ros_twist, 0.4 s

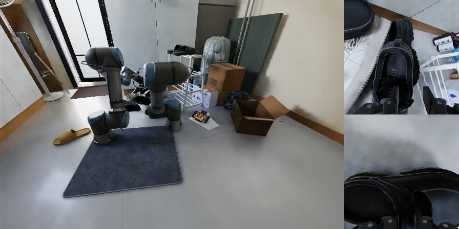R 244 -170 119, -1 0 -100, -53 85 1, 22. L 574 -158 201, 24 -74 -63, -15 -67 72, 38. Camera -847 3 700, 80 -25 -54, -30 -95 0

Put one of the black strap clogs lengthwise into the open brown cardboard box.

right_twist: {linear: {x: -0.023, y: -0.038, z: 0.219}, angular: {x: -0.03, y: 0.00, z: -0.17}}
right_gripper: {position: 0.000}
left_twist: {linear: {x: 0.000, y: 0.000, z: 0.000}, angular: {x: 0.00, y: 0.00, z: 0.00}}
left_gripper: {position: 0.038}
